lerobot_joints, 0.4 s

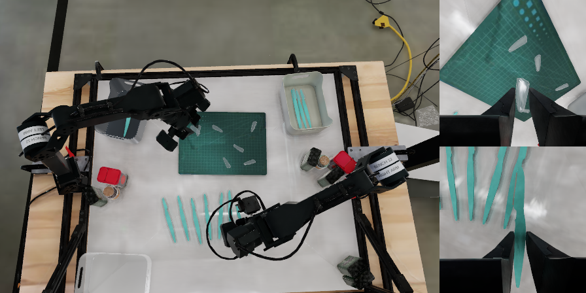R joints 25 114 85 -47 6 100, -162 -63 68, 0 27 -96, 24 -93 -27, 10. L joints 22 103 80 -49 7 -114, 132 76 116, -1 -35 -94, 71 -66 24, 12. Camera -168 15 1017, 26 -2 -97, -4 -100 1
{"right_j1.pos": 24.7, "right_j2.pos": 113.8, "right_j3.pos": 84.5, "right_j4.pos": -46.9, "right_j5.pos": 6.4, "right_j6.pos": 99.9, "right_grip.pos": 13, "left_j1.pos": 22.1, "left_j2.pos": 103.5, "left_j3.pos": 80.3, "left_j4.pos": -48.9, "left_j5.pos": 7.5, "left_j6.pos": -114.4, "left_grip.pos": 15}

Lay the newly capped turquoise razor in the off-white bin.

{"right_j1.pos": 20.0, "right_j2.pos": 98.3, "right_j3.pos": 57.8, "right_j4.pos": -14.4, "right_j5.pos": 12.3, "right_j6.pos": 66.4, "right_grip.pos": 0, "left_j1.pos": 17.5, "left_j2.pos": 84.8, "left_j3.pos": 57.8, "left_j4.pos": -21.4, "left_j5.pos": 12.1, "left_j6.pos": -134.3, "left_grip.pos": 0}
